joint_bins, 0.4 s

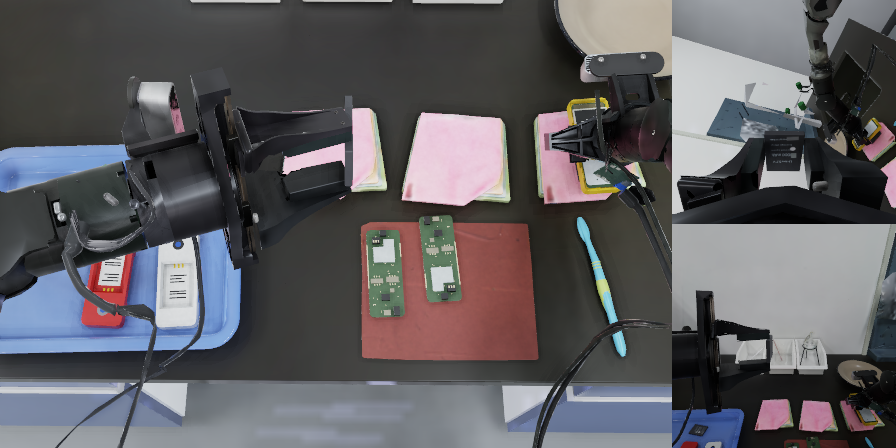R joints -4 107 -67 7 28 -13, 437 -315 65, 46 2 -89, -7 100 -2, 48. L joints -26 69 -68 -78 45 -29, 229 6 424, 33 -94 -10, -30 0 -95, 33. Camera 5 -2 854, 38 1 -93, 0 -100 -1

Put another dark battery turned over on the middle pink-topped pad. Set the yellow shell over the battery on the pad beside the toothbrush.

127 136 125 130 128 128 8 128 128 128 128 128 128 0
